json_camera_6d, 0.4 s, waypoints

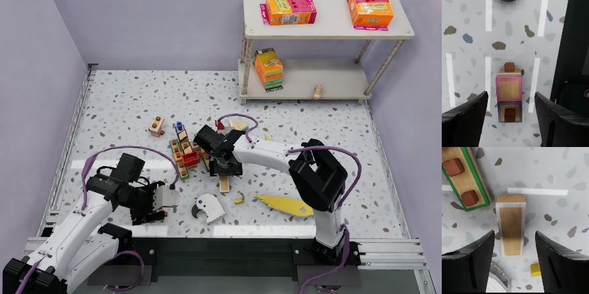R 16 88 1012, -1 17 99, 100 -5 2, 49. L -203 196 919, 50 39 77, 8 87 -49, 59. Camera 961, 1 -49 -87
{"right": {"position": [0.016, 0.088, 1.012], "rotation": [-0.049, -0.984, 0.170, 0.999, -0.046, 0.018], "gripper": 0.049}, "left": {"position": [-0.203, 0.196, 0.919], "rotation": [0.862, -0.307, -0.403, 0.082, 0.869, -0.488], "gripper": 0.059}}

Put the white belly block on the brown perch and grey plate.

{"right": {"position": [0.010, 0.091, 1.030], "rotation": [-0.052, -0.984, 0.169, 0.998, -0.047, 0.035], "gripper": 0.049}, "left": {"position": [-0.197, 0.199, 0.933], "rotation": [0.862, -0.321, -0.393, 0.098, 0.866, -0.491], "gripper": 0.060}}
